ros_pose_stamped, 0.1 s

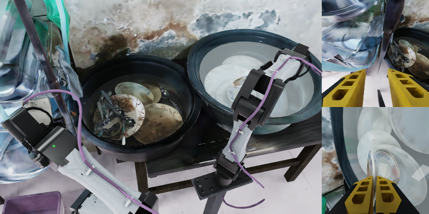R 267 -482 195, 65 6 -76, -71 -30 -63, 3. L 191 278 316, 84 2 -54, 3 -100 1, 39. Camera -362 129 945, 62 -21 -76, -32 -95 0
right_pose: {position: {x: 0.2669, y: -0.4823, z: 0.1951}, orientation: {x: -0.764, y: 0.545, z: -0.263, w: 0.227}}
right_gripper: {position: 0.0028}
left_pose: {position: {x: 0.1912, y: 0.2780, z: 0.3158}, orientation: {x: -0.878, y: -0.013, z: -0.478, w: 0.004}}
left_gripper: {position: 0.0392}

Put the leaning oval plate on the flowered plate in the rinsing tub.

right_pose: {position: {x: 0.2659, y: -0.4812, z: 0.1929}, orientation: {x: -0.759, y: 0.550, z: -0.257, w: 0.236}}
right_gripper: {position: 0.0000}
left_pose: {position: {x: 0.1890, y: 0.2750, z: 0.3120}, orientation: {x: -0.879, y: -0.012, z: -0.476, w: -0.003}}
left_gripper: {position: 0.0400}
